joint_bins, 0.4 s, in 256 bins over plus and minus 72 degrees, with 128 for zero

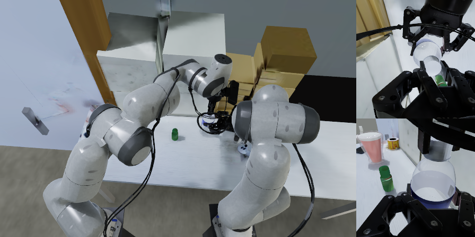R joints 16 15 -32 -147 99 106 24, 488 -224 134, 47 82 -33, 87 -50 0, 66. L joints -45 34 -3 -78 2 112 -122, 484 -228 220, 0 0 -100, -96 28 0, 32. Camera -160 -24 1126, 55 -4 -83, -3 -100 2

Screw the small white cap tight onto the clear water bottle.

128 128 128 128 128 128 128 78 135 128 119 128 134 128 185 0
